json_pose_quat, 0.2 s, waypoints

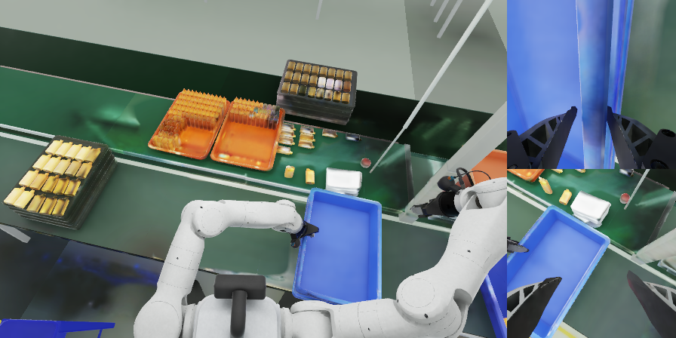R 364 -576 456, 40 15 -90, 34 -94 0, 82. L 379 -267 125, 9 -50 -86, 19 86 -48, 38. Camera -94 -21 1285, 57 0 -82, 3 -100 3
{"right": {"position": [0.364, -0.576, 0.456], "rotation": [0.037, -0.961, -0.170, -0.217], "gripper": 0.082}, "left": {"position": [0.379, -0.267, 0.125], "rotation": [0.069, 0.081, 0.961, -0.256], "gripper": 0.038}}

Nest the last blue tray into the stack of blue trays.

{"right": {"rotation": [0.038, -0.961, -0.170, -0.217]}, "left": {"position": [0.378, -0.262, 0.130], "rotation": [0.068, 0.081, 0.962, -0.252], "gripper": 0.052}}
